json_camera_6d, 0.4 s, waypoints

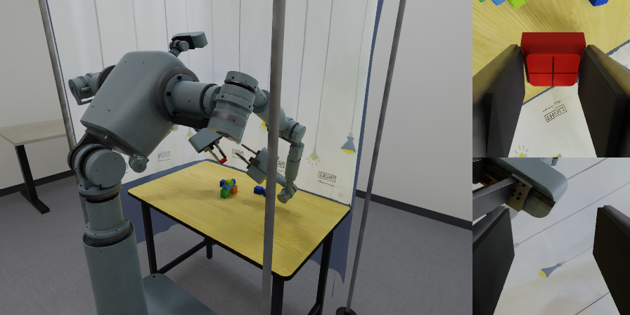R 26 -35 1397, -75 -57 35, 54 -82 -18, 45. L -75 4 1430, 61 77 -19, 79 -56 26, 30. Camera 686, 0 -94 -34
{"right": {"position": [0.026, -0.035, 1.397], "rotation": [-0.389, -0.058, -0.919, 0.542, -0.822, -0.177], "gripper": 0.045}, "left": {"position": [-0.075, 0.004, 1.430], "rotation": [-0.094, 0.303, 0.948, 0.790, -0.557, 0.256], "gripper": 0.030}}

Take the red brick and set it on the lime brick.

{"right": {"position": [0.071, -0.094, 1.387], "rotation": [-0.391, -0.059, -0.919, 0.547, -0.818, -0.180], "gripper": 0.044}, "left": {"position": [-0.048, 0.080, 1.433], "rotation": [-0.653, 0.274, 0.706, 0.650, -0.273, 0.709], "gripper": 0.025}}
